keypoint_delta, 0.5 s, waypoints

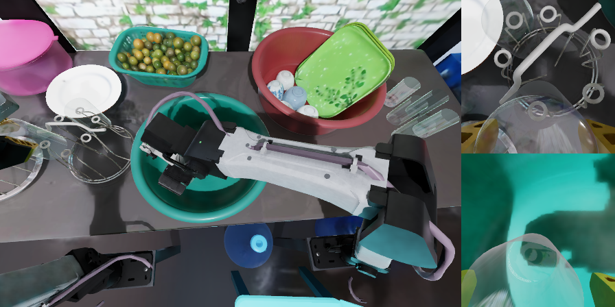R -113 485 169, -38 91 19, 43 -1 90, 85. L -415 358 184, 24 86 45, 76 12 -64, 58. Camera 570, 4 92 40, 100 -4 0

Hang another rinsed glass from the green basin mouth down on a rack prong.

R498501499495498497499498505 L499526505492502494507510480
